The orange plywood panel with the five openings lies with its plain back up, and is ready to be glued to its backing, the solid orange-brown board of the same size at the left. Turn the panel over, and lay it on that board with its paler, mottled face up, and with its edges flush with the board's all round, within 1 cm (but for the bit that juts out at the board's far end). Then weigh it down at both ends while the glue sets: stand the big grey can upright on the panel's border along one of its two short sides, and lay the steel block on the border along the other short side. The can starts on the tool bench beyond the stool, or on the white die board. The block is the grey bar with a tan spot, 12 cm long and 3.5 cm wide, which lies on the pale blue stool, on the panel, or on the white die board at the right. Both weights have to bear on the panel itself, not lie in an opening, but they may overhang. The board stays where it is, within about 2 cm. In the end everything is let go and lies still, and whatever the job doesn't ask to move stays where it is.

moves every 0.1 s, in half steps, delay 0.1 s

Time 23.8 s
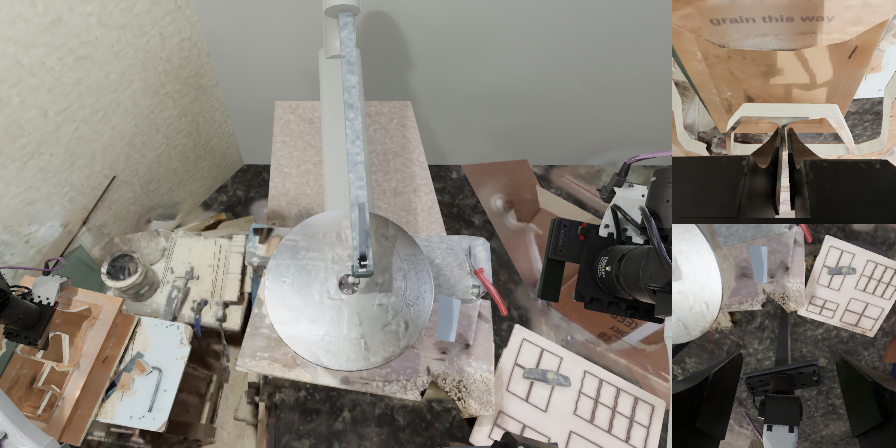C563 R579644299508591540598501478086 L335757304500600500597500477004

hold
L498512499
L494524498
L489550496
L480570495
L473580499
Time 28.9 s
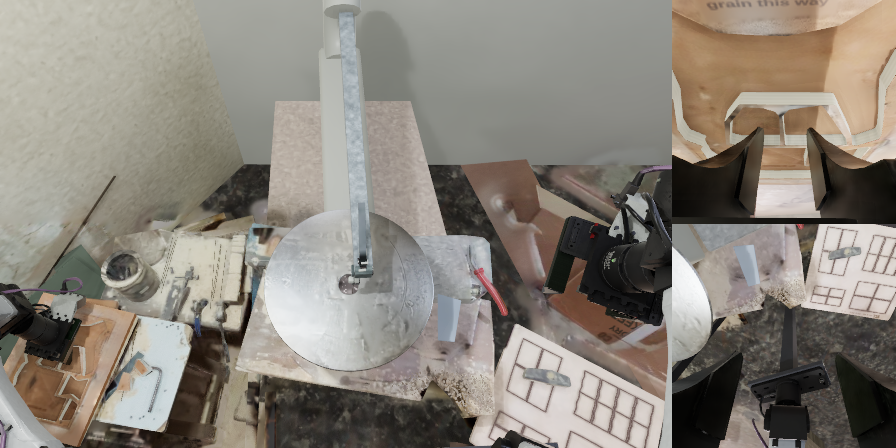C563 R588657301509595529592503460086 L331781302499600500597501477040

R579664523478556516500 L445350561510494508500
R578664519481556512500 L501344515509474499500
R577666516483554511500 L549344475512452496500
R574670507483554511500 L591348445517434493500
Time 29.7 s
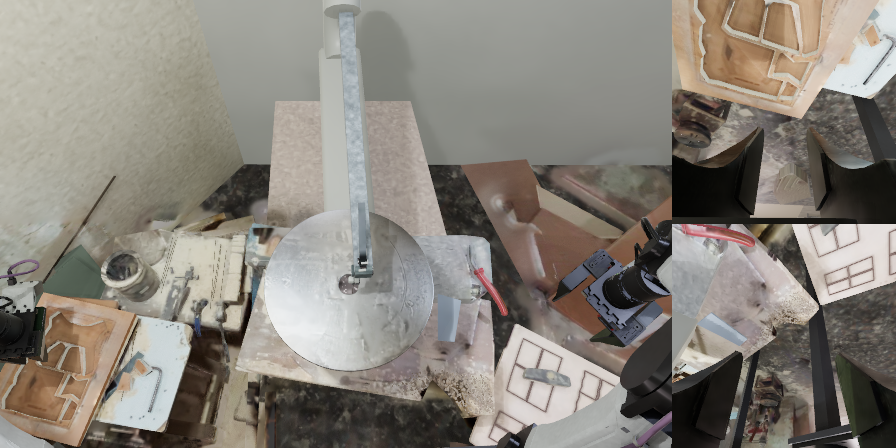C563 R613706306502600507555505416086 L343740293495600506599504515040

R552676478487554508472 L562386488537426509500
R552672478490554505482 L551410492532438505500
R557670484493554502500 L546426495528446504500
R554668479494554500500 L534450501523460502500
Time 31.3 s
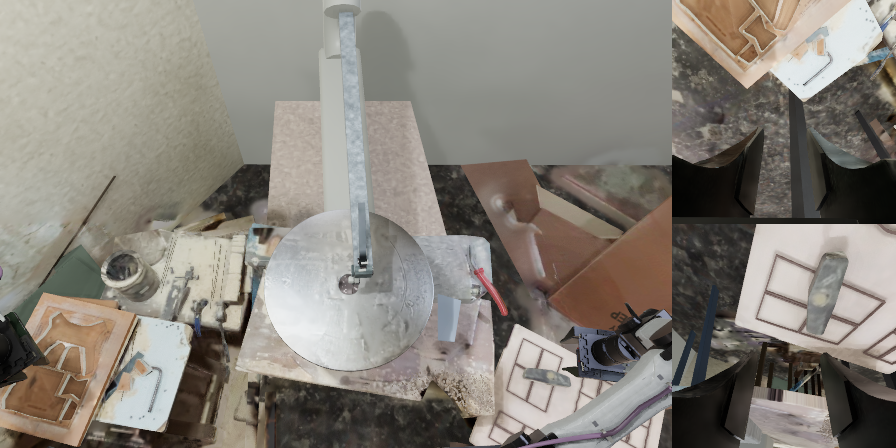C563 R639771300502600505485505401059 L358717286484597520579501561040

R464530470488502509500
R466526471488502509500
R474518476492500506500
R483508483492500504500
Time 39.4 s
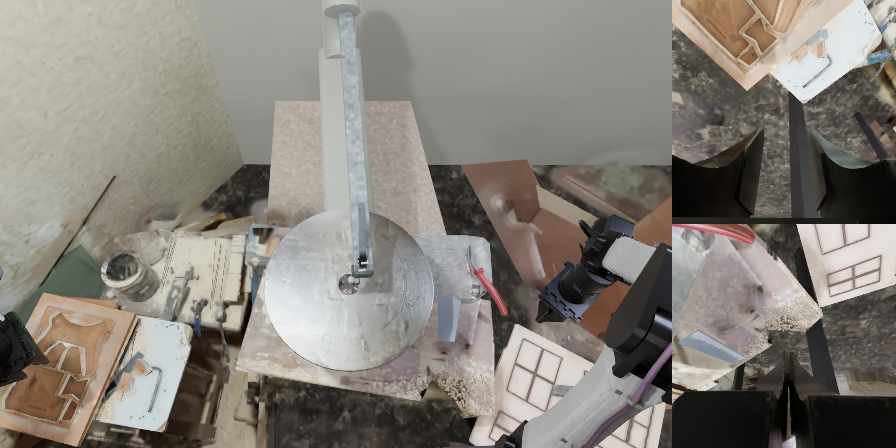C563 R601717310504600497566495425000 L357717286484597521579501561040

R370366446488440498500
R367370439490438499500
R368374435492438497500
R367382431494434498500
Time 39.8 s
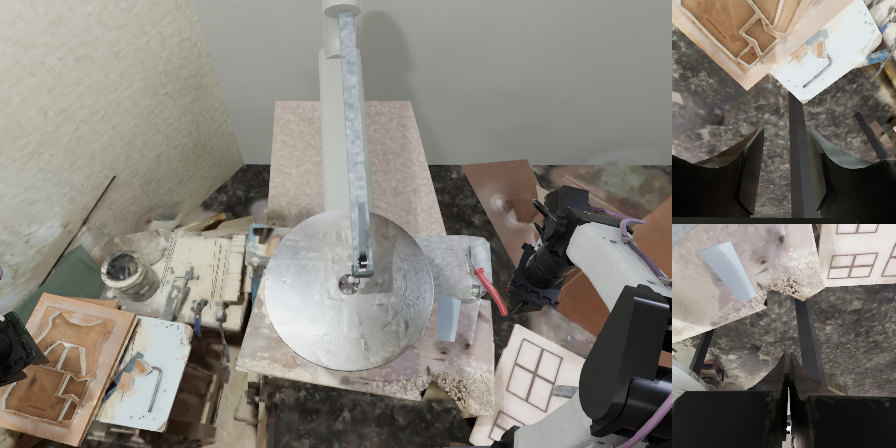C563 R579697308505600500587495451000 L357717286484597521579501561040

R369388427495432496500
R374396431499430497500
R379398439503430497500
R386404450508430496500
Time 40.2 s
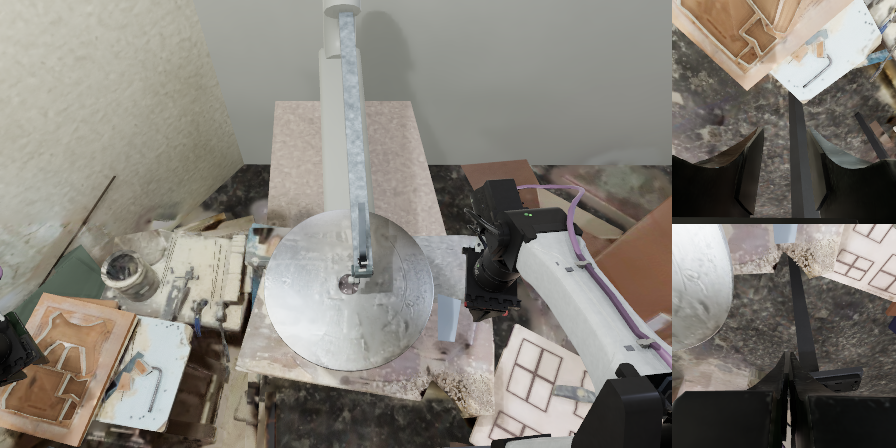C563 R555681300505600502599495489000 L357717286484597521579501561040

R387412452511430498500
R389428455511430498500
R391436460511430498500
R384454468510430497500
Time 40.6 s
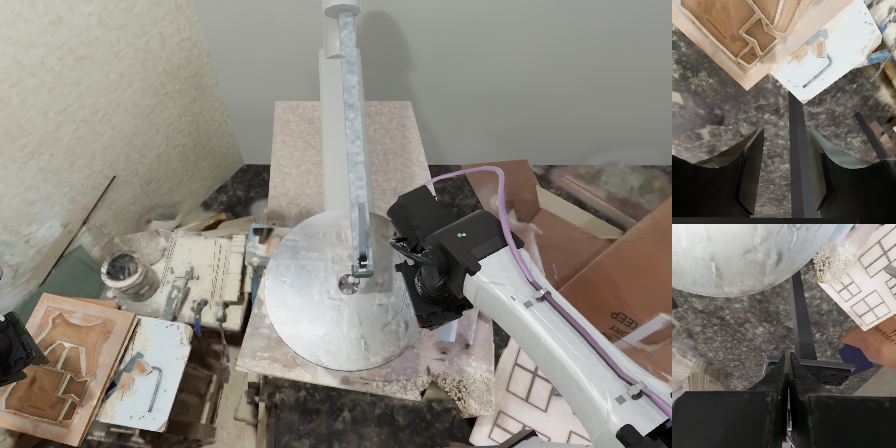C563 R533671294501600508596497529000 L357717286484597521579501561040

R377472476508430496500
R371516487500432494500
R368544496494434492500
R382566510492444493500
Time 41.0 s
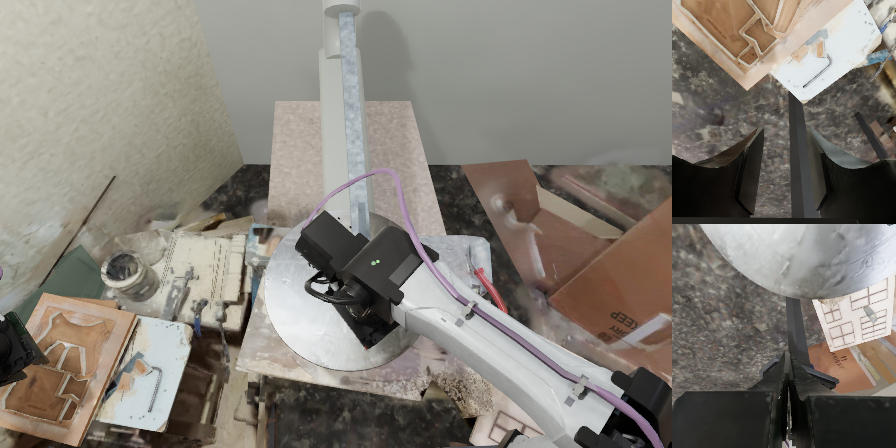C563 R512669290499600508578496563000 L357717286484597521579501561040

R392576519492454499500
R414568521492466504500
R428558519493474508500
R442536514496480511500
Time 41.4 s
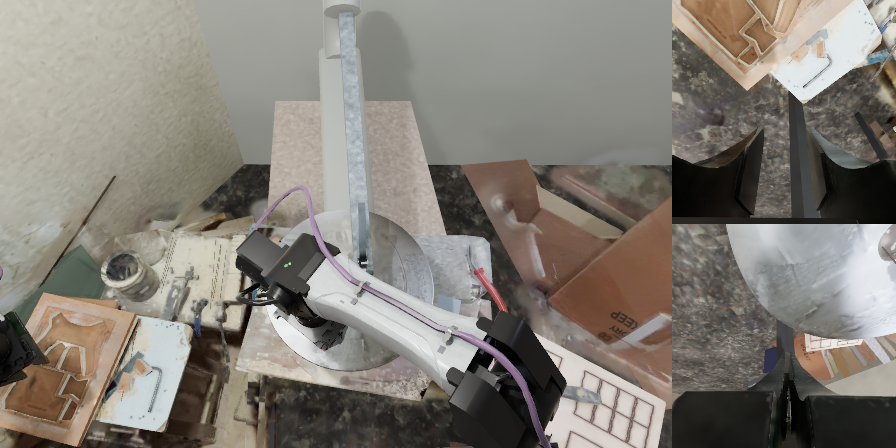C563 R499684292506600500562496578000 L357717286484597521579501561040

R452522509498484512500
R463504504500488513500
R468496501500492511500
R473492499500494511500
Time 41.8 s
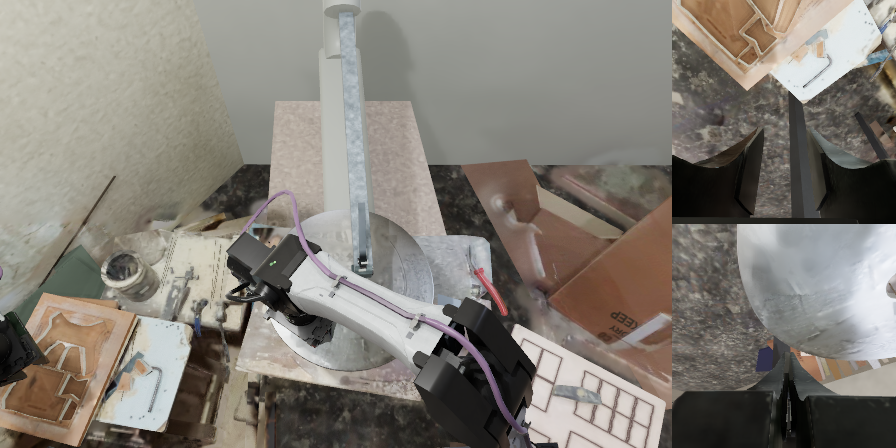C563 R495689293505600498557498582000 L357717286484597521579501561040

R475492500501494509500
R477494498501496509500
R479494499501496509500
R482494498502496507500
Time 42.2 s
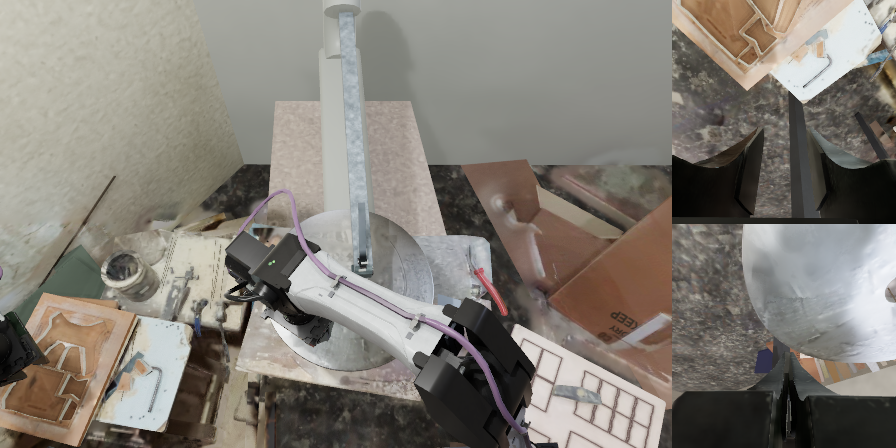C563 R494689293503600498556499583000 L357717286484597521579501561040

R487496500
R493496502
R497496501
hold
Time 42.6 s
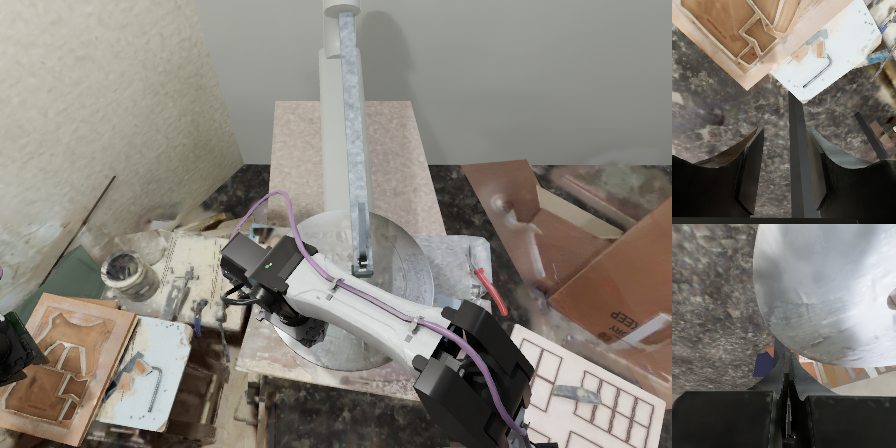C563 R492688293501600499555500584000 L357717286484597521579501561040

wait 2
R510480501504506501500
R519464500506510502500
R540432501511520504500
R559402500517530506500
R602382499520546505500
R644384501517560500500
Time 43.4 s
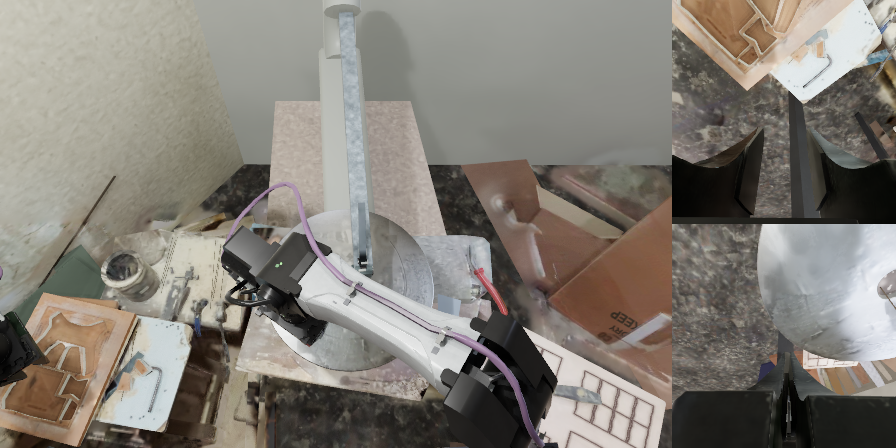C563 R492679293493600504559500581000 L357717286484597521579501561040

R678422511510574491500
R688456515503580486500
R686498514491582482500
R678522511485580482500
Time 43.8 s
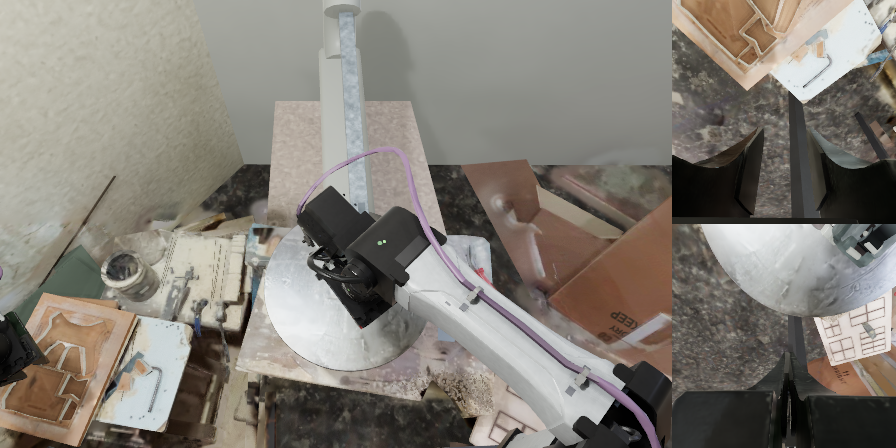C563 R514665298491599513583500556000 L357717286484597521579501561040

R669538506482578485500
R661546501479576488500
R651554498479574493500
R643562497479572495500
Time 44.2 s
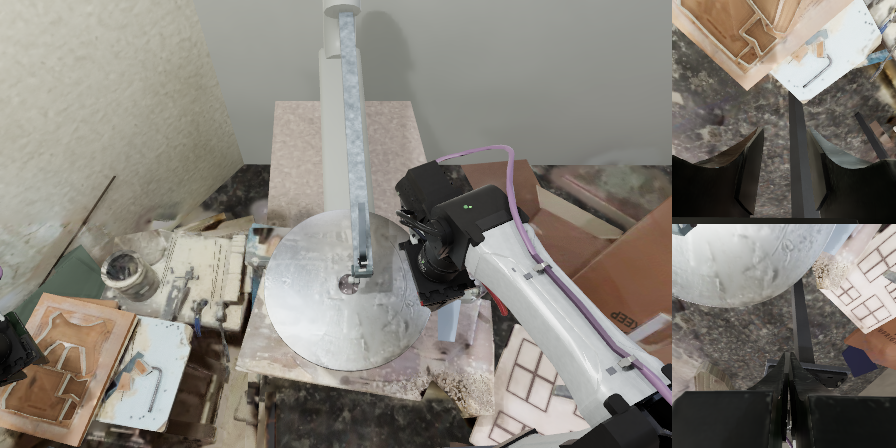C563 R540670302501600506598498517000 L357717286484597521579501561040

R637578497480570497500
R633590500481570500500
R630606497480568502500
R628612496482568502500
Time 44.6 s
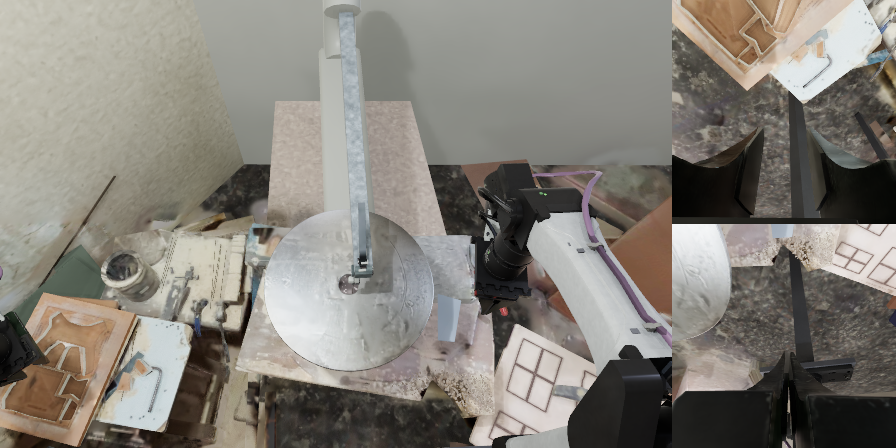C563 R563681303502600495598497479000 L357717286484597520579501561040

R625616495485564501500
R622618492487562500500
R620622485490560499500
R618624478491560497500
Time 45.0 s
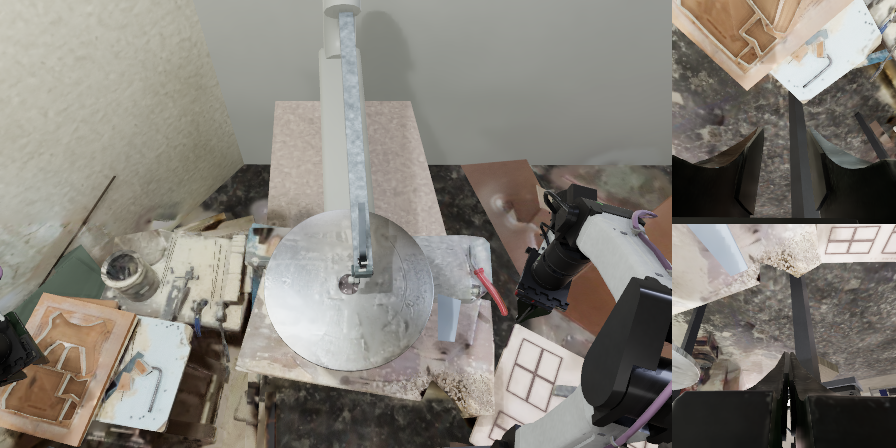C563 R585698304498599487585495447000 L357717286484597520579501561040

R616626471492560497500
R616626466493560495500
R616624466496560494500
R621622470498560493500
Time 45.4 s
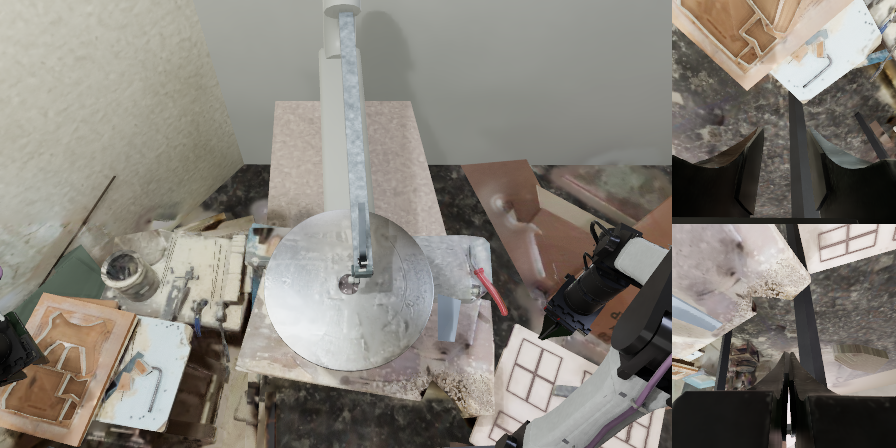C563 R603718299491598484565493424000 L357717286484597520579501561040

R621622468501560492540
R617624462503562492540
R611624454503562491540
R606626452503560491519
